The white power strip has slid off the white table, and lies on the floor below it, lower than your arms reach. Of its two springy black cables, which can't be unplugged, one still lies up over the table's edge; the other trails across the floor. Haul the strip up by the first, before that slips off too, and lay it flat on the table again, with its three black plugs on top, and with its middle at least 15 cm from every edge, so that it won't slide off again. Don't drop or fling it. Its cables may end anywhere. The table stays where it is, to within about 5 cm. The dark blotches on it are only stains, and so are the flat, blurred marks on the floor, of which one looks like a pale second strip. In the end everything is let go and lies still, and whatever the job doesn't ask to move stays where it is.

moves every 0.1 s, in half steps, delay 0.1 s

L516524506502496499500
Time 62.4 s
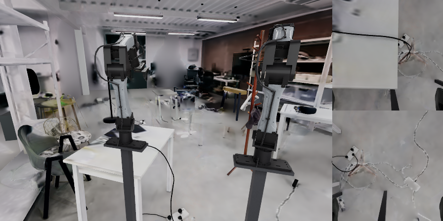C516 R630527469513589544595501470098 L459527519511589544596501474098

L532550510504492499500
L526542505504492499500
L526538503506486498500
L529540508512484497500
L538554508512482497500
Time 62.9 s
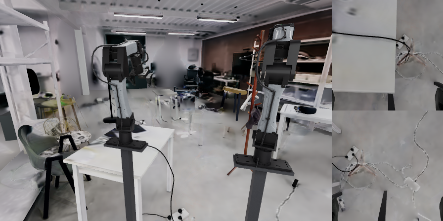C516 R630527469513589544595501470098 L466539522511588546597500475098

L522536504506484498500
L520536505506482498500
L527542513512482497500
L537558513509482495500
L522540506507484496500
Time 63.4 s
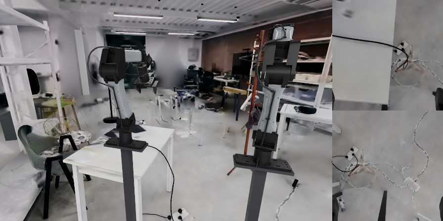C516 R630527469513589544595501470098 L474552524510586549598500481098

L523538508508482498500
L529546515510482497500
L537560515510482497500
L522548511504484499500
L521550509504482499500
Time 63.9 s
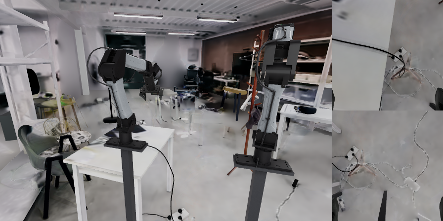C516 R630527469513589544595501470098 L481563526508585553599499488098

L530552517510482497500
L538566517508482498500
L521552509504484501500
L522550511504482501495
L530550517510482499495
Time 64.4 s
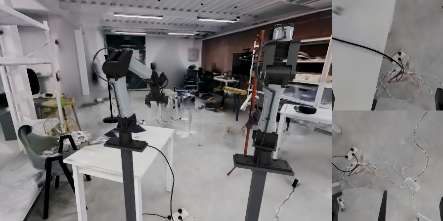C516 R630527469513589544595501470098 L488574528505582557600498494096

L536566517508482500500
L519552509504484501500
L519550509506482500500
L527552513512482497500
L532570512510482497500
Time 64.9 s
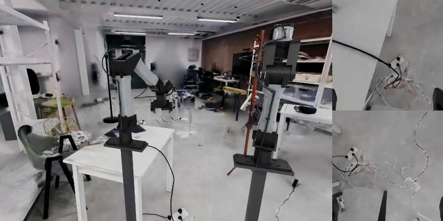C516 R630527469513589544595501470098 L496586532503579561600496501094

L516554506504484501500
L514552505506484500500
L521556507512482497500
L524574504510482499500
L510558497506484500500
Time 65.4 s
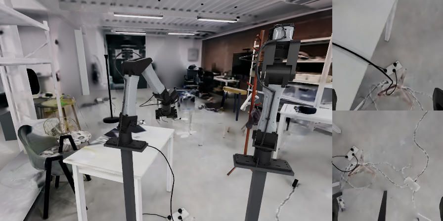C516 R630527469513589544595501470098 L503601532499577564600495508094

L506556498508482500500
L510558499512482497500
L513578494510482499500
L502558493507484502500
L500556494508482500500
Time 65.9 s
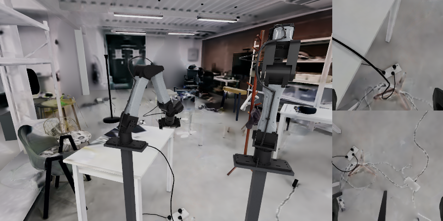C516 R630527469513589544595501470098 L505616531494576565599495515094

L508556498513482496500
L511574495513480496500
L507552496512484499500
L513546503513482496495
L524546510519482493495
